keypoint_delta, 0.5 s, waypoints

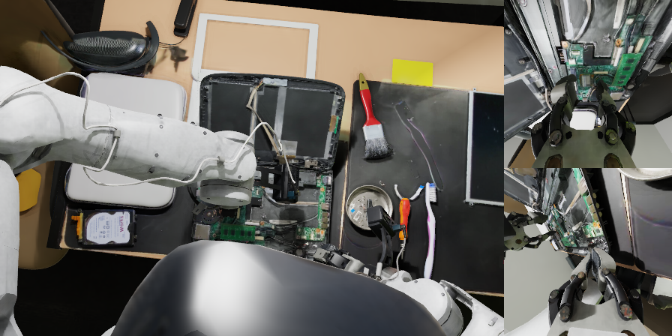R 126 986 40, -62 67 41, 56 74 -37, 0. L -40 985 151, -1 100 -1, -6 -1 -100, 33. Camera 1024, 0 98 21, 100 0 0

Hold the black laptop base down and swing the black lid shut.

R500500500499500500499500500 L522420558500500465505500539
